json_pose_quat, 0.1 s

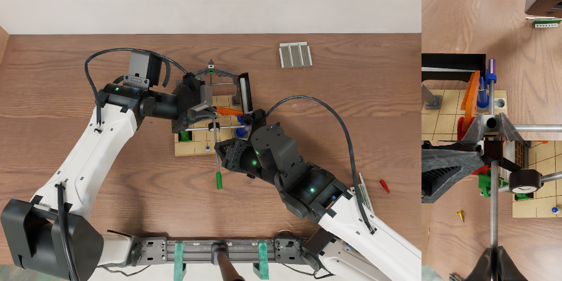R 245 7 215, 48 66 -58, 5 -68 -73, 5. L 325 29 231, 7 -86 -50, -100 -9 1, 12. Camera 62 32 784, 33 -1 -94, 0 -100 0
{"right": {"position": [0.245, 0.007, 0.215], "rotation": [0.390, -0.886, 0.076, -0.238], "gripper": 0.005}, "left": {"position": [0.325, 0.029, 0.231], "rotation": [0.340, 0.640, -0.583, 0.368], "gripper": 0.012}}

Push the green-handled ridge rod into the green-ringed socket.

{"right": {"position": [0.252, 0.007, 0.215], "rotation": [0.397, -0.883, 0.077, -0.238], "gripper": 0.000}, "left": {"position": [0.325, 0.026, 0.233], "rotation": [0.345, 0.631, -0.585, 0.375], "gripper": 0.000}}
